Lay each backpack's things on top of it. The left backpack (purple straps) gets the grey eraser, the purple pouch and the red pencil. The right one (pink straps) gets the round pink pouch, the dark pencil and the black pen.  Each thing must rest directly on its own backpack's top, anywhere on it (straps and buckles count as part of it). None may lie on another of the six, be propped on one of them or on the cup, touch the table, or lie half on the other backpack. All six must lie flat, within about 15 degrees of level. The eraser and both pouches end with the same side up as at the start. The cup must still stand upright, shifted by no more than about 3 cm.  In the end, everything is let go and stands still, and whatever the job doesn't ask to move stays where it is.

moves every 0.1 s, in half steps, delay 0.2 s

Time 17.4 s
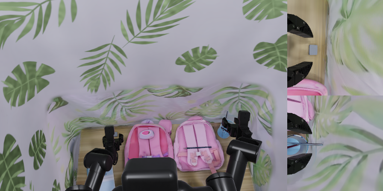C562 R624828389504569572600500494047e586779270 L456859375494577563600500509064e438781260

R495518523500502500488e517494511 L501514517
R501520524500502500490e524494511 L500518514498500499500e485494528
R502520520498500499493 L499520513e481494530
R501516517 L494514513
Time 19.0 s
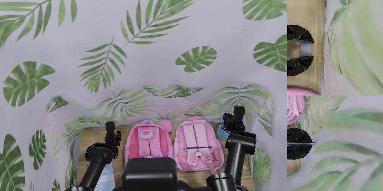C562 R624837399507569572600500491004e590777277 L456867382494579561600500509035e435779271

L501500498500500500490
L500500500
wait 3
R502478501 L500488496
R501456503 L501476491
R502420511 L502462489
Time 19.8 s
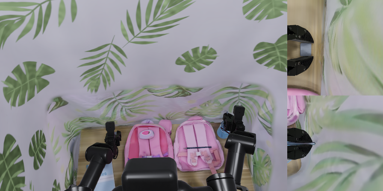C562 R624836398507570571600500491004e590777277 L456866381494579561600500509035e435779271

R504396512 L505452489
R501382513504496498497e539482513 L513438494
R495380511502492497497e548476518 L521430497
R483426496495482490497 L536436492501504498490e490498496
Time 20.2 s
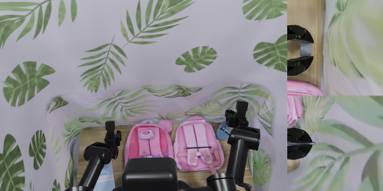C562 R623819399505570571600501492004e595775279 L458857379494579561600500510035e433779268

R463470488491472485497 L547448485e493498496
R471500486492480490497 L531472489
R472512485491480492497 L541486484500504500490
R463520479487472487497 L555490473499506502490
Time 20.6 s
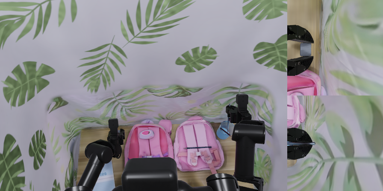C562 R619810397501574568600493505004e604771279 L465846377496579562600499508035e432779266

R474514486492480490497 L549492479
R472516485491480492497 L546496480
R462522478486472489497 L555500473500504500490
R472514485492480490497 L551500476e499500497
